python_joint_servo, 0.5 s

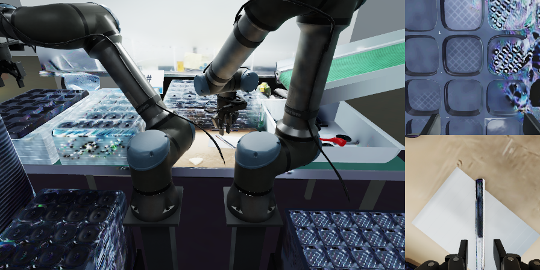R joints -62 -88 -136 -44 89 175, 390 -93 53, 0 0 -100, -55 84 0, 32. L joints -22 -128 -49 -92 92 74, 407 798 251, 0 0 -100, -12 -99 0, 88. Camera -563 -8 560, 88 1 -48, 1 -100 0
right.servo_j([-1.077, -1.534, -2.378, -0.776, 1.556, 3.057])
right.gripper.move(0.032)
left.servo_j([-0.388, -2.235, -0.862, -1.609, 1.597, 1.295])
left.gripper.move(0.088)

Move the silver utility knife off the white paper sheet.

right.servo_j([-1.079, -1.552, -2.409, -0.728, 1.557, 3.054])
